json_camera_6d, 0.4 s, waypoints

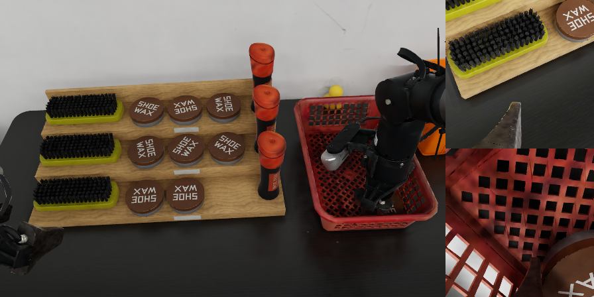R 264 89 637, 12 72 69, 62 -59 52, 67. L -245 95 471, 30 7 95, 91 28 -31, 82. Camera 569, -4 -66 -75
{"right": {"position": [0.264, 0.089, 0.637], "rotation": [-0.778, -0.364, 0.512, 0.618, -0.593, 0.516], "gripper": 0.067}, "left": {"position": [-0.245, 0.095, 0.471], "rotation": [0.292, -0.956, -0.020, 0.907, 0.284, -0.311], "gripper": 0.082}}

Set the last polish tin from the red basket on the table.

{"right": {"position": [0.263, 0.073, 0.618], "rotation": [-0.779, -0.366, 0.508, 0.616, -0.596, 0.515], "gripper": 0.058}, "left": {"position": [-0.246, 0.095, 0.471], "rotation": [0.292, -0.956, -0.020, 0.907, 0.284, -0.311], "gripper": 0.083}}
